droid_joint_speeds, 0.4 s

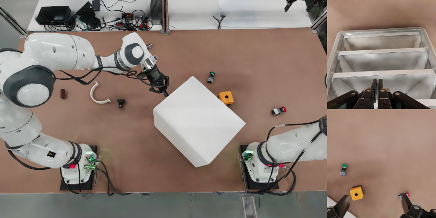R joints 2 7 -8 -77 0 81 1, 570 -568 504, -5 -2 -100, -10 -99 3, 85. L joints -20 21 -25 -113 -45 120 -57, 310 10 208, -54 -49 -69, 67 -74 0, 2. Camera -91 17 1029, 36 1 -93, 0 -100 -1

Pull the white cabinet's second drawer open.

[0.00, 0.00, 0.00, 0.00, 0.00, 0.00, 0.00, 0.00, 0.00, 0.00, 0.00, 0.00, 0.00, 0.00, -0.01, 0.98]
